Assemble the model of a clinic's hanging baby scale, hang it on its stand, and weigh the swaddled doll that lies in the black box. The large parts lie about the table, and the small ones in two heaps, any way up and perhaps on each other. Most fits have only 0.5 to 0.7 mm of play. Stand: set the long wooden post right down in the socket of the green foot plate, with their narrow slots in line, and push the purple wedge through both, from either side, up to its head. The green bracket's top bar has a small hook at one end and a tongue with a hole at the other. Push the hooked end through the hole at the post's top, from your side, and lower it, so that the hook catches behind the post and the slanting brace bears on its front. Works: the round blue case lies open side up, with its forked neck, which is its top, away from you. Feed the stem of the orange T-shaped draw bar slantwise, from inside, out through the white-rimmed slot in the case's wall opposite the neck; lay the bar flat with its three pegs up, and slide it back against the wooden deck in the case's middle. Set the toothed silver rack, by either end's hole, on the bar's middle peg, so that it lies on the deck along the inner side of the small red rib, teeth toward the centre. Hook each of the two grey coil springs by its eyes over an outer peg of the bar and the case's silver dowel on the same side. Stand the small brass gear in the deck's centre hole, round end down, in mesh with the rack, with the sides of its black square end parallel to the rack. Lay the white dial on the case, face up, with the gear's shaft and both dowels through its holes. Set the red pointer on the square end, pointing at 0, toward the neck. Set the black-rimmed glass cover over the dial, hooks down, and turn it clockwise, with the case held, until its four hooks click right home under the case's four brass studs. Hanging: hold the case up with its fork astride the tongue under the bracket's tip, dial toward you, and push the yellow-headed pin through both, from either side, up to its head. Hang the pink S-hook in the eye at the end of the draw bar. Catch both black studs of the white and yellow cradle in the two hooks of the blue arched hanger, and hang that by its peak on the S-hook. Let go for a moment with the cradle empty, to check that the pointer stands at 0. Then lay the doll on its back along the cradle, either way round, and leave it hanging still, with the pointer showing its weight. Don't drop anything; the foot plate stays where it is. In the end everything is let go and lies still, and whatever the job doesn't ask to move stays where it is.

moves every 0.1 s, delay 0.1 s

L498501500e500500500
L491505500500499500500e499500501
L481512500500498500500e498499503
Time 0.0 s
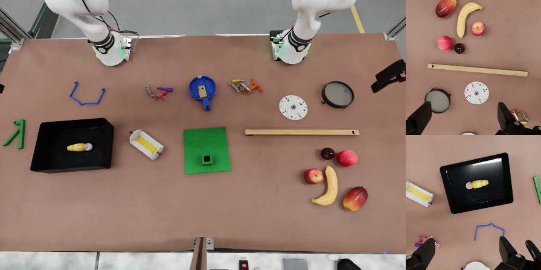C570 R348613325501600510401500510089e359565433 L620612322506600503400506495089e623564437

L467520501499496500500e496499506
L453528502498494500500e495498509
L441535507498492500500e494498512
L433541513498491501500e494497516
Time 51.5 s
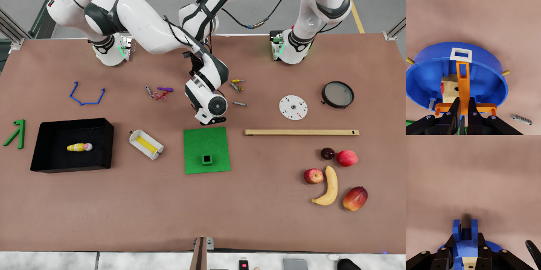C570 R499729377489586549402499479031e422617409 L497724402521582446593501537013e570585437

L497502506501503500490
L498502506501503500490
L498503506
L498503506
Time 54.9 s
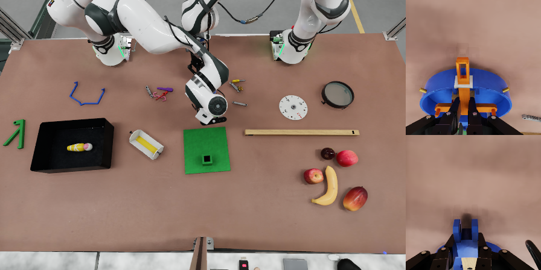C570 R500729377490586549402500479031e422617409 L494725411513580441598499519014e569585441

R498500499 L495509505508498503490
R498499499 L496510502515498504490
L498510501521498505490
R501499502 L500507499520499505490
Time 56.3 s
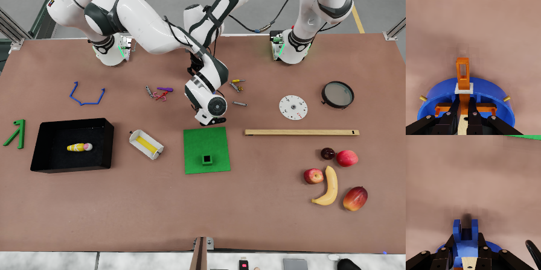C570 R499729376489587549402500479031e422617409 L492729411507592462598500520014e573584433

R501500502 L502499500
hold
hold
hold
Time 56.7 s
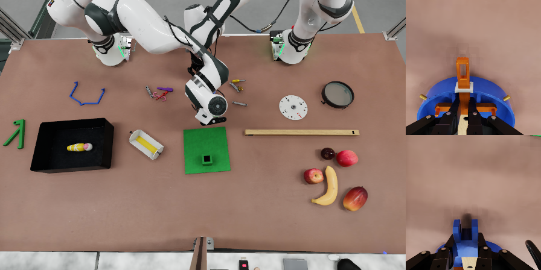C570 R500729377489587549402500479031e422617409 L492729411507593464598501520014e573584433

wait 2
L501499498
L501499498
L501499496499500499490
L502499494
L502499494
L502499493498500499490
L502499493
L502499493
L502499493
L502499493
L502499493
L502499493
L502498494
L501498494
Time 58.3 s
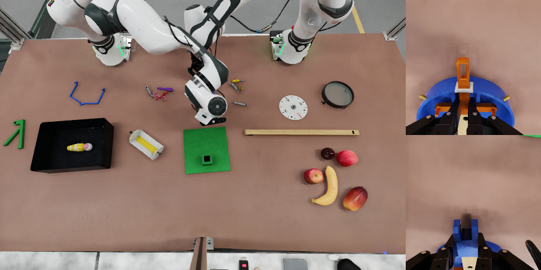C570 R500729376490587549402500480031e422617409 L493729411507593464598500520013e573584433

L501498495
R500500502 L500498495
R500500502 L500498495
R500500502501499500516 L500499495498500499516
R500500502501499500516 L500499495498500499516
R500500502501499500516 L500498495498500499516
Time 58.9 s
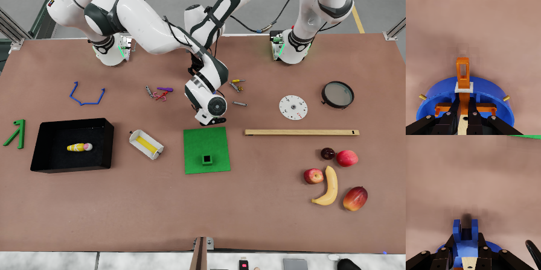C570 R500729376490587549402500480034e422617409 L494729410508593463598499521018e574584433

R499500501501499500510 L496499500499501501506
R499500498 L493500505
R499500496 L493501508
R499500496 L494502508
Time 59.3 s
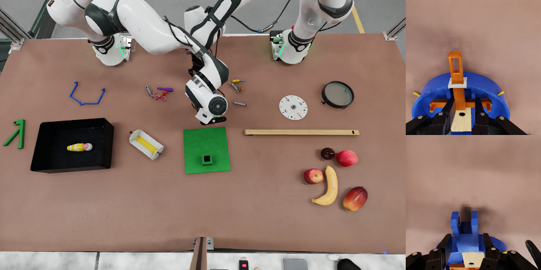C570 R500729378489586550402500479047e422617409 L495728408510592462598499521029e574583433

R499500496 L494502508
R500500497 L495502506
R500500497 L497502503
R501500498 L499502501
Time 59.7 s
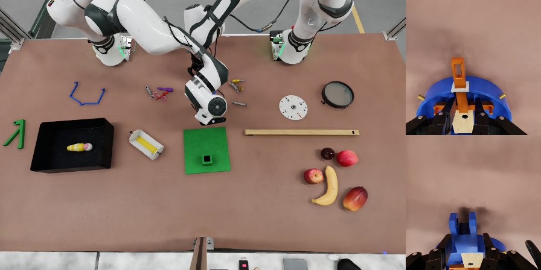C570 R499729377489586550402500480047e421617409 L493728410508592462598499519029e574583433

R501499498 L500502500
R501499498 L500502500
R501497496 L500499502
R502495495 L500497504501499500500
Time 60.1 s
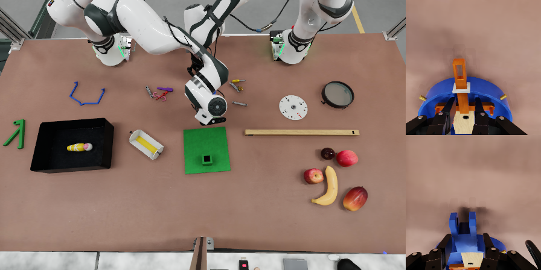C570 R499729377489586550402500480047e421617409 L493728410508592462598500520029e574583433

R502488491499500499500 L501488508502499501500
R502482488 L502480511503498501500
R494472490497502500500 L513469511505495504500
R487463494495503501500 L527460509507492506500
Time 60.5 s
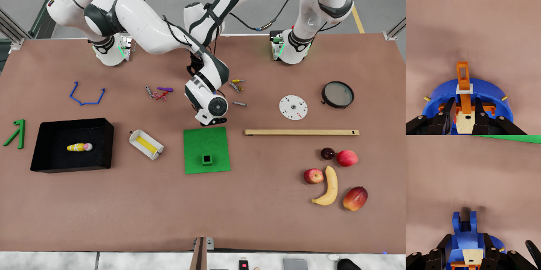C570 R500726374490586549402500480047e421616409 L492726412506592462598501520029e575582434

R470455506492506502500 L552458503509487509500
R453449518489508503500 L573459497510484511500
R432451533486511504500 L593469491512481513500
R416453546484512504500 L606478489513480514500
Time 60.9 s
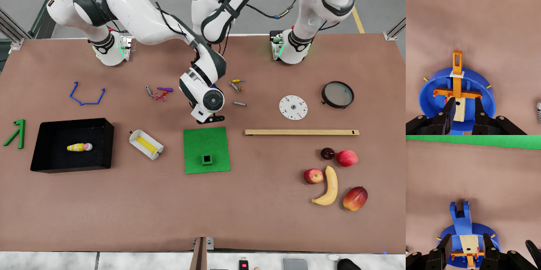C570 R496715372492589544401500484047e416605412 L500717412501596471594509532029e587574437

R403460556483513504500 L607494488513480514500
R395466562483513503500 L602505487512480513500
R392472564484513502500 L583513490510483511500
R393476563484513501500 L565517492509486510500
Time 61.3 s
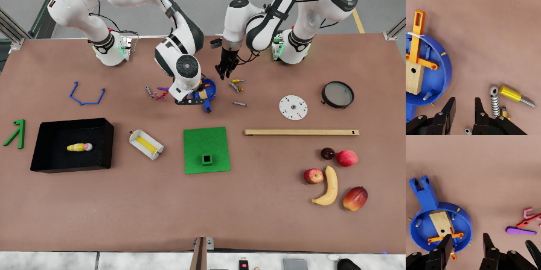C570 R476704382494595532400495496047e400579427 L527716408492598483584515552029e604565444

R395481562484513500500 L540515495506490507500
R397483560483514498500 L523512496504494504500
R403489557483514497500 L511506497502496502500
R409494555482514496500 L504503497
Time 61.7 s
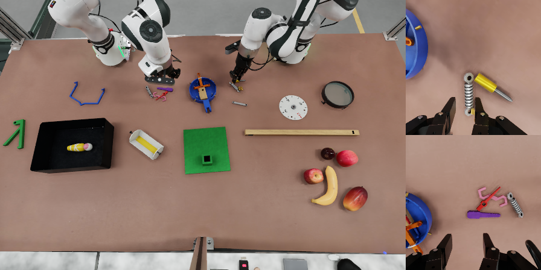C570 R449698396494598519401493509047e374565444 L540721407487598488577517561029e608564444

R424500547484512496500 L503503497
R437504539485511495500 L503503497
R456506526488508496500 L503503497
R471508515491506497500 L503503497
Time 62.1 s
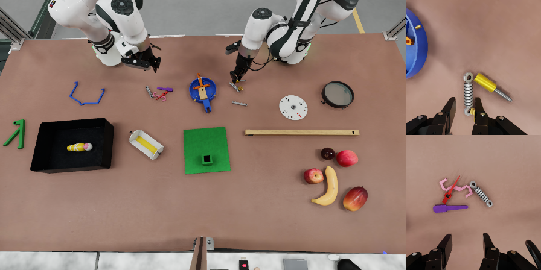C570 R429698409497600507402496520047e351563459 L540721407487598488577518561029e608564444

R482506507493504498500 L503503498
R489505503495503498500 L503503499
R492504501495502499500 L502502500
R493503501496502499500
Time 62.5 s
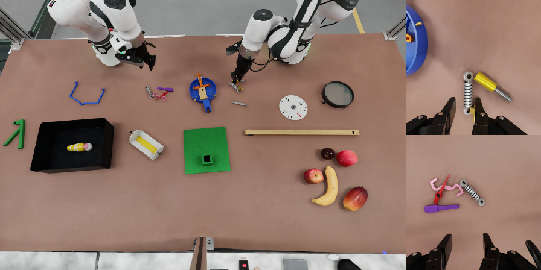C570 R424699411499600504403498523047e344564465 L541722407486598489576517563029e608564443

R493503501496502499500
R493503502496502499500
R494502502496501499500
R495500502
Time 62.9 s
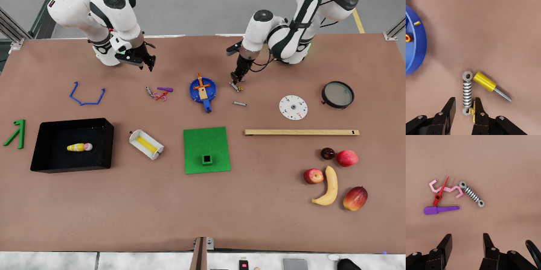C570 R424700411499600502403499524047e344564465 L541722407486598489576517563029e608564443

R497498501
R499497500
R500498500
hold
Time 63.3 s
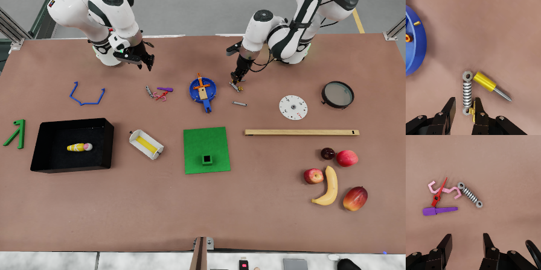C570 R422700412501600500403501524047e342565468 L541722407486598489576517562029e608564443

hold
hold
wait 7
L499503499501501499500
L499508499502501497500
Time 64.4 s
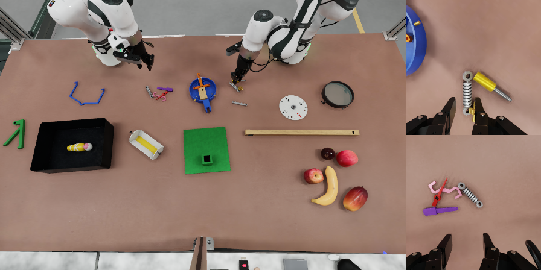C570 R422700412501600499403501524047e341565468 L541722407486598489576517562029e608565443

L498518498503501496500
R502499499 L496527498504501494500
R502499499 L495531497504501495500
R502498499 L494533497503500495500
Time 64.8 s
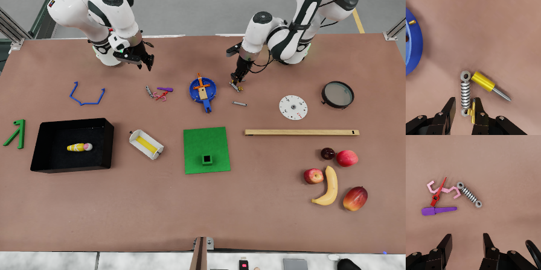C570 R422700412500600500403500524047e342565468 L541724407488599491577515561029e606565441

R502499499 L493528498502499497500
L492523499
L493516499
L494511499
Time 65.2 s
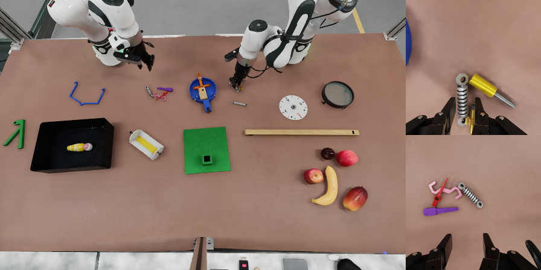C570 R423700411500600500403500524047e342565467 L541731406490599493578512562029e600568434

L495507499
L496505499
L496505499
L496505499
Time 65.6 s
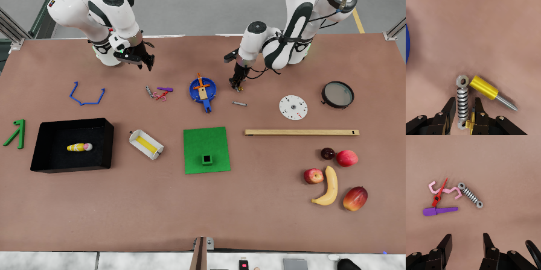C570 R423700411500600500403500524047e342565467 L541732406490599493578512562029e599569433

L496505499
L497505500
L499504500
L500502500
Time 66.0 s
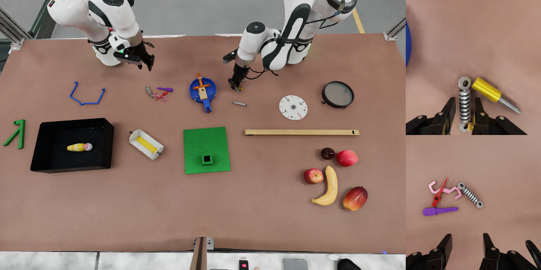C570 R423700411500600500403500524047e342565467 L540733406491599493578512562029e598570433

hold
hold
L501498500
L501498500
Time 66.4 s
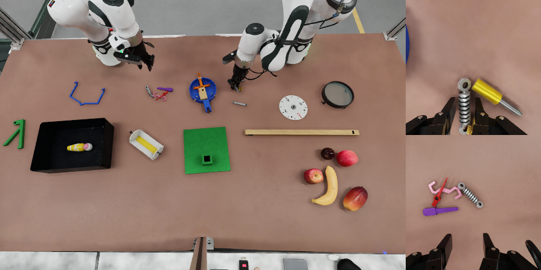C570 R423700411500600500403500524047e342565467 L539733406491599493578511562029e597570432

L501498500
L501498500
L501498500
L501498500
L501498500
L501498500
L501498500
L501498500
L501498500
L501498500
L501498500
L501498500
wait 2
L502500501
L502500501501500499471
L502500501501500499471
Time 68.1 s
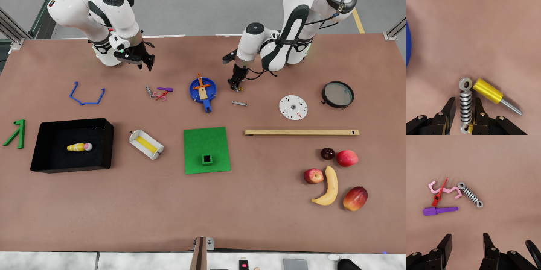C570 R423700411500600500403500524047e342565467 L539733406491599493578512562028e597570432

L501500500500500499473
L501500500500500499486
L501500500500500499486
L501500500500500500486
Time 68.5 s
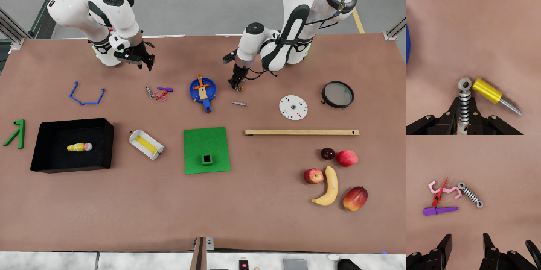C570 R423700411500600500403500524047e342565467 L540733406491599493578511562015e597570432

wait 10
L499497500
L499495500
L498485500501501499490
L496477500501502497490
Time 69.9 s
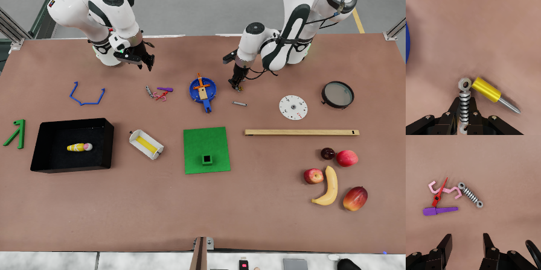C570 R423700411500600500403500524047e342565467 L540732406491599493577511563015e598569433

L490465498502506492490
L484455496502510487490
L467452493505515481490
L451453492508519476490
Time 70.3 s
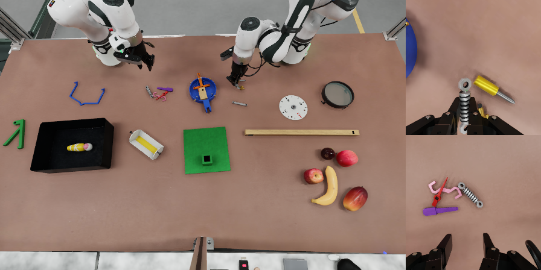C570 R423700411500600500403500524047e342565467 L538724406500600496581502558015e602567438

L435469492512521473490
L425488493516522471490
L436508495515516478490
L439531492516515478490
